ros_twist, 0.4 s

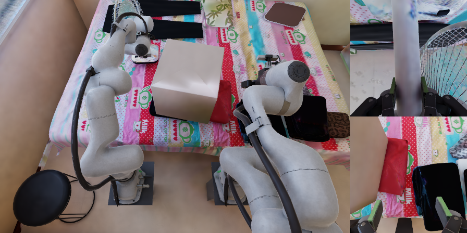R 351 -352 390, 48 -2 -88, 0 -100 2, 91. L 912 236 215, 89 6 -45, -6 100 1, 42. Camera -195 35 1133, 45 -1 -89, 0 -100 1

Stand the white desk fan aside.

right_twist: {linear: {x: 0.000, y: 0.000, z: 0.000}, angular: {x: 0.00, y: 0.00, z: 0.00}}
right_gripper: {position: 0.091}
left_twist: {linear: {x: -0.002, y: -0.003, z: -0.040}, angular: {x: 0.00, y: 0.00, z: 0.00}}
left_gripper: {position: 0.002}
